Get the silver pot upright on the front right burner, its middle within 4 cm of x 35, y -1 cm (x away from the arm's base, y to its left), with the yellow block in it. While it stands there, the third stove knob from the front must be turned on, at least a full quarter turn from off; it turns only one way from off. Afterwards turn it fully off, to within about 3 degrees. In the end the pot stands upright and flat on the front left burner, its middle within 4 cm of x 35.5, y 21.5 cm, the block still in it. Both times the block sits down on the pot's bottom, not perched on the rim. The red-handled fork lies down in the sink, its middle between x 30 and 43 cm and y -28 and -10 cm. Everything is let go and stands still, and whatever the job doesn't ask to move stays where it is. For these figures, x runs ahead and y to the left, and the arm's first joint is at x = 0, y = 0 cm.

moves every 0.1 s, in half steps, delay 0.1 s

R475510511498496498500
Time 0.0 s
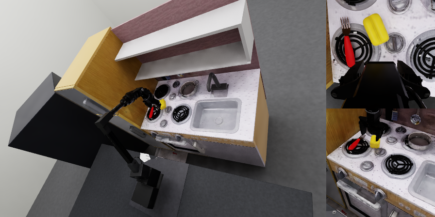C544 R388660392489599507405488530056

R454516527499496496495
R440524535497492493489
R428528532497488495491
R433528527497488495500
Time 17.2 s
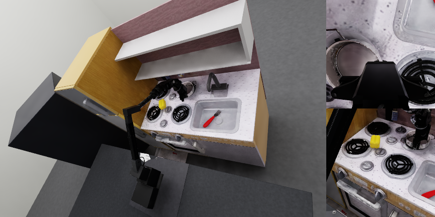C544 R432673401503599513516487598006

R502494502
hold
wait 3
R493498476498494500495
R487496454498488500495
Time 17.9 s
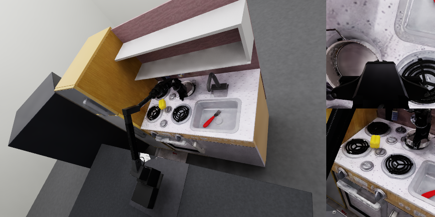C544 R432672400503599514516486598006

R483492443498478502495
R485490444500470502495
R484490446500468502495
R487492442498470500495
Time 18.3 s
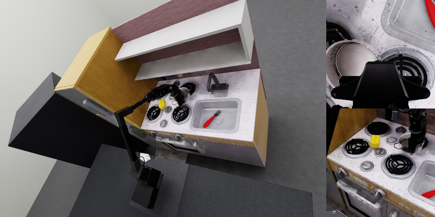C544 R427672390500599512494488599006

R487496442500470502495
R485496442500468502495
R487502442498470502495
R488504449498474502495
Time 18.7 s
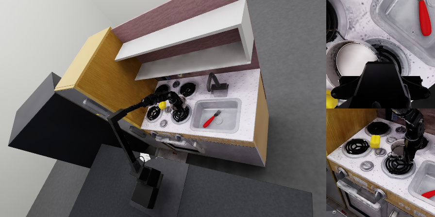C544 R424672379497599510468489594006

R493504466500486502495
R497510477500492502495
R498514481500494502495
R498516481500496502495
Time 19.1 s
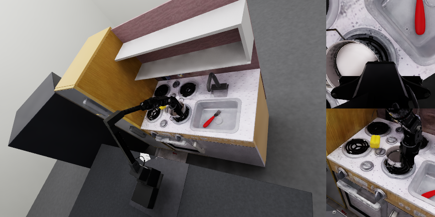C544 R422673373495599509456490589006

R498516487
R499516494
R499518496
R497522495
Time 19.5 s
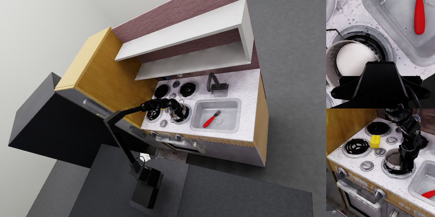C544 R422675371496599511455489588006

R497522493
R497520493
R497518495
R499514496497502504521
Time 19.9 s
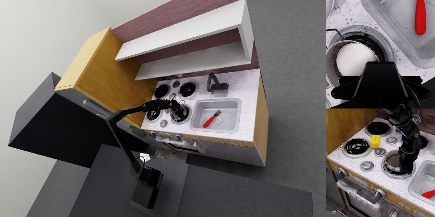C544 R422677371496599511455489588006

R498510498497502504521
R498508498498502502515
R497508495
R497508493
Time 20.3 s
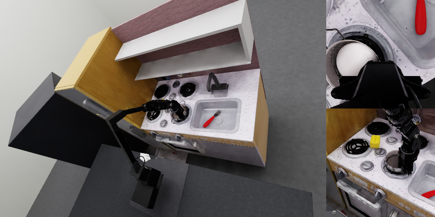C544 R422677371496599511455489589025

R499508496
R498506498
R498506498
hold
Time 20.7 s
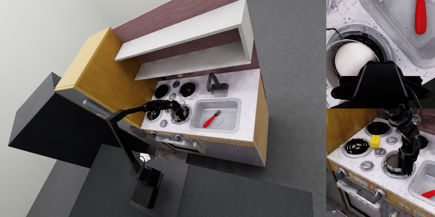C544 R422678371495599510455489589025

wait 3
R501476496
R501450494
R498448502500490500500
R494452509500482498500
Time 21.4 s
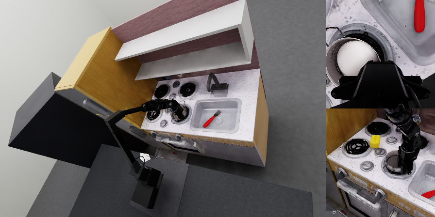C544 R421674370494599510455489589025

R481470523499472496508
R470478537499464494508
R461486543499458496510
R449492549499454496507
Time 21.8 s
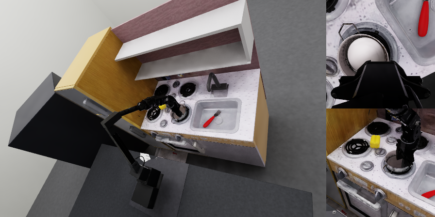C544 R420669374495599509443490581034

R449494551499454496509
R448500547495454495507
R448502547495454495509
R448502547495456495506
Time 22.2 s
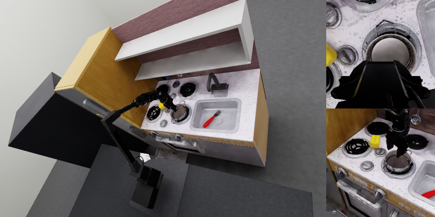C544 R412668384495600507422492562045

R448502547495456495509
R448500547497454495507
R450502545497456495500
R450502545495456495500
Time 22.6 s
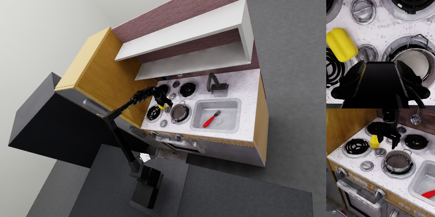C544 R403667393496600505407495537055

R450502545495456495500
R451504541497458495500
R466504526497472495500
R472506519495478497500
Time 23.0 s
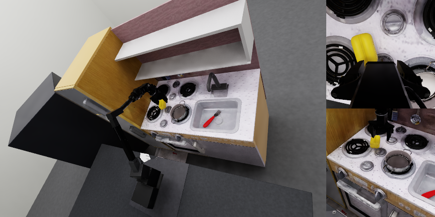C544 R395667402498600503401497512055

R478504520496476497500
R480504520497478495500
R481506514497482495500
R484504509498486498500
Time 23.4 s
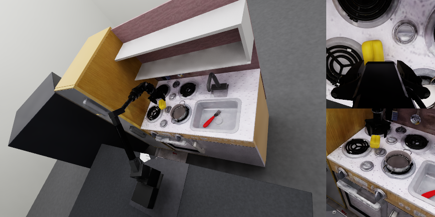C544 R392668406499600502400499500055

R489506506496490497500
R491508504496492497500
R493510507498492498500
R491512506496490497500
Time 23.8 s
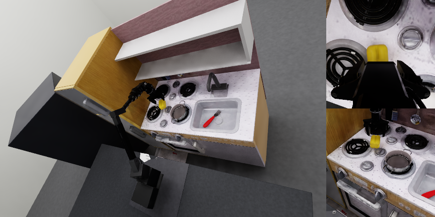C544 R390669408499600502400499495055

R491510504496490497500
R494506501498494498500
hold
hold
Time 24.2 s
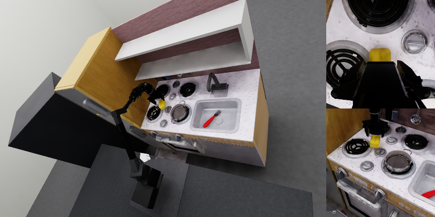C544 R388671409499600501400499492055

hold
R500510492497496495500
R498522487497496495500
R496518489
R499518494
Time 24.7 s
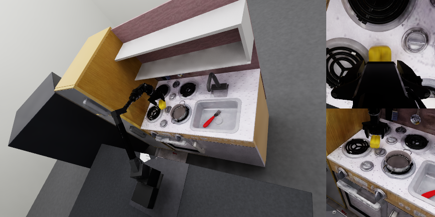C544 R388672407500600499400500490055

R500518498
R502518498
R500518498
R500518498
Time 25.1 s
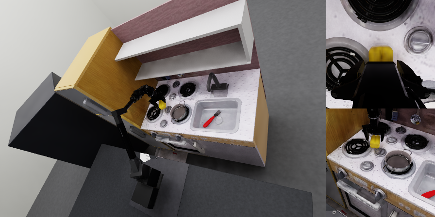C544 R388675407500600499400500490055

R500518500
R500514500
R500508500500498498469
R500502500502498498469
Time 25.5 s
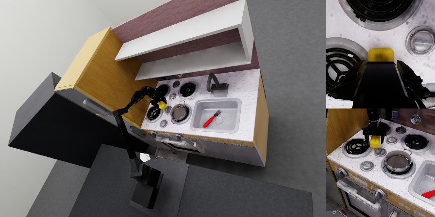C544 R388678407501600499400500490049

R500500500500500500481
R498500500500500500484
R498500500500500500484
R500500500500500500484
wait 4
R500476500
R500452500500504500490
R500444498500518500490
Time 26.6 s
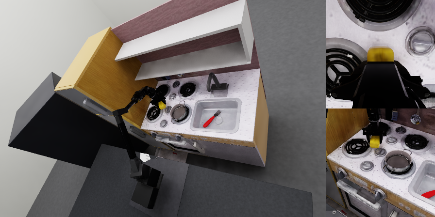C544 R388678407501600499401501490041

R502434502504530499490
R509444496502530498490
R517454489502526500490
R524466480500528500490
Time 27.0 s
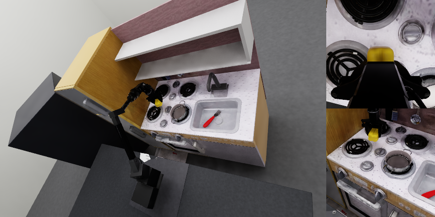C544 R388668406501600499400501507041

R534474474500530500490
R539482467500534500490
R550488465502540500490
R554488466504540499490
